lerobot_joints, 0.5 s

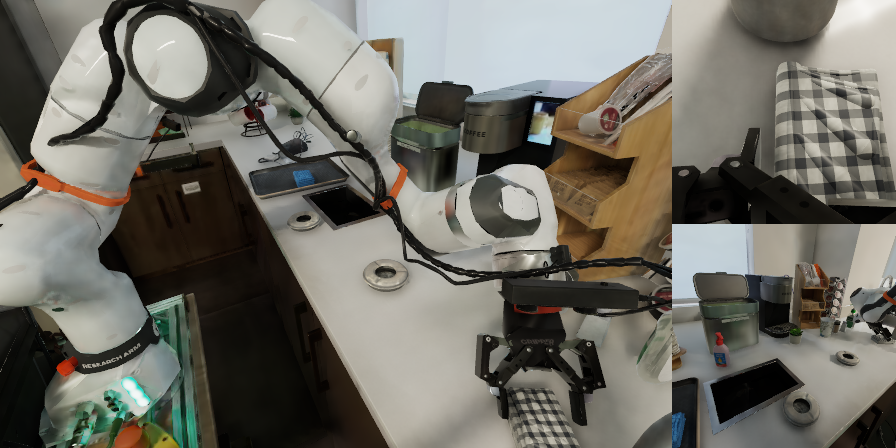R joints -16 40 -13 -94 -42 119 -58, 511 -427 31, -39 -59 -71, -84 54 2, 88. Camera 202 -547 484, 34 80 -49, 90 -43 -9
{"j1.pos": -15.8, "j2.pos": 39.7, "j3.pos": -12.6, "j4.pos": -94.4, "j5.pos": -42.2, "j6.pos": 119.0, "j7.pos": -58.0, "grip.pos": 100}

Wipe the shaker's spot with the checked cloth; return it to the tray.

{"j1.pos": -16.3, "j2.pos": 39.4, "j3.pos": -12.7, "j4.pos": -95.7, "j5.pos": -42.8, "j6.pos": 121.3, "j7.pos": -57.4, "grip.pos": 100}
